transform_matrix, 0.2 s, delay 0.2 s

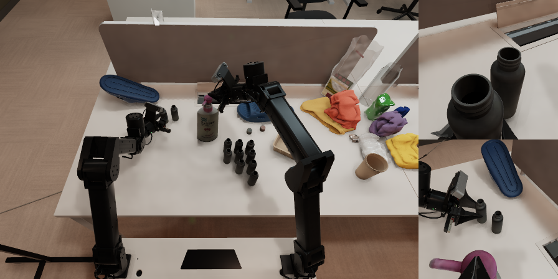R 513 2 276, 36 82 -44, 91 -40 0, 0. L 587 214 61, 84 -42 -33, -45 -89 0, 30. Camera -85 21 863, 57 -2 -82, 0 -100 2
right matrix: 0.179 0.915 0.362 0.513 0.402 -0.404 0.822 0.002 0.898 -0.002 -0.440 0.276; gripper: 0.000
left matrix: 0.293 -0.449 0.844 0.587 -0.145 -0.894 -0.425 0.214 0.945 0.002 -0.327 0.061; gripper: 0.030

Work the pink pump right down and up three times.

right matrix: 0.179 0.915 0.363 0.513 0.402 -0.404 0.822 0.002 0.898 -0.002 -0.440 0.276
left matrix: 0.342 -0.466 0.816 0.536 -0.164 -0.885 -0.436 0.171 0.925 0.015 -0.379 0.110; gripper: 0.000
